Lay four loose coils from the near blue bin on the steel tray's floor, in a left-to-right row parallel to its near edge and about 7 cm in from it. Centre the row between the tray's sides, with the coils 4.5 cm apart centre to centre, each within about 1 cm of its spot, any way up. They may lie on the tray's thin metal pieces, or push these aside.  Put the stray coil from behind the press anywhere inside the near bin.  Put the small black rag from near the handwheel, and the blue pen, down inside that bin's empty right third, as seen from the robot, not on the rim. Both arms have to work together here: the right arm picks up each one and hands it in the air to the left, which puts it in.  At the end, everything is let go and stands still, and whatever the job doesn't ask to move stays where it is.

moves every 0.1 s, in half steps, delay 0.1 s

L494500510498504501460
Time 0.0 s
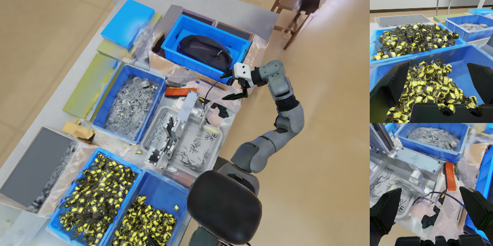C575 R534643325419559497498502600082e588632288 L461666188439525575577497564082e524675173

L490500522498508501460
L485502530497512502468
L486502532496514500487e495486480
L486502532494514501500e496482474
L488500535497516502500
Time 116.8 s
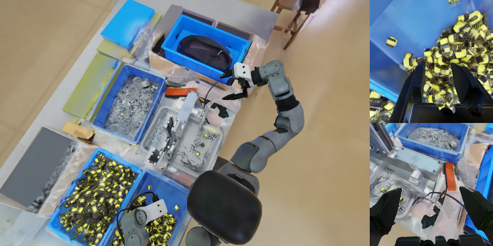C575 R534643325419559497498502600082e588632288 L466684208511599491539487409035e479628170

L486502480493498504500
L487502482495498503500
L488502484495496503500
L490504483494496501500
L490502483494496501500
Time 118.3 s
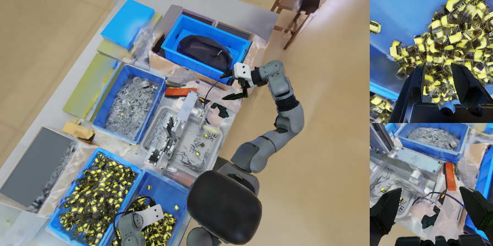C575 R534643325419559497498502600082e588632288 L462685203506598483538482409035e479627169

L496502493
L497500495
L497500495
L497500495
hold
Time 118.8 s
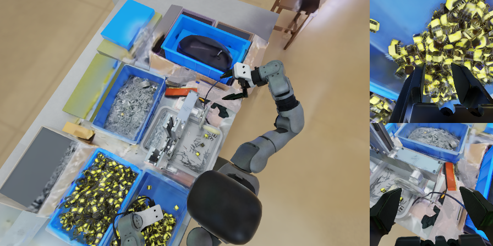C575 R534643325419559497498502600082e588632288 L461685202506598483539482410035e479627169

hold
hold
hold
L498508501497504499500
L497514499496506498500
L497516499493506497500
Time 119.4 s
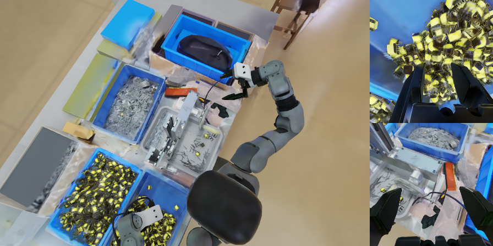C575 R534643325419559497498502600082e588632288 L461686202507598481539480410035e479627170

L497516499495506496500
L497514499495506496500
L497510499
L499508498
L499508498
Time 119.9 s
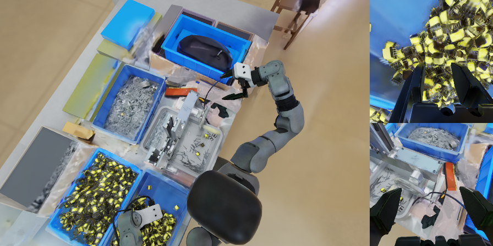C575 R534643325419559497498502600082e588632288 L461689201509597478536477410035e477628171

L500510500
L500512500
L502512499
L501510497
L502510499
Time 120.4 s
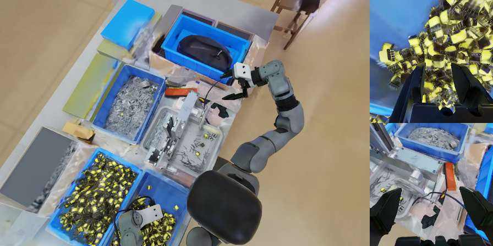C575 R534643325419559497498502600082e588632288 L461691201509597478535477409035e477629171

L500510500
L500510500
L500510500
L501512497
L502508499e497492507
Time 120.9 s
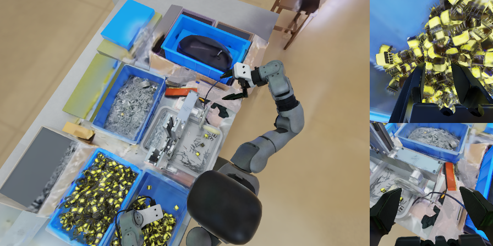C575 R534643325419559497498502600082e588632288 L461693201509597478535477409035e477629172

L500504500e497490507
L503504498
L509508495
L504502500
hold
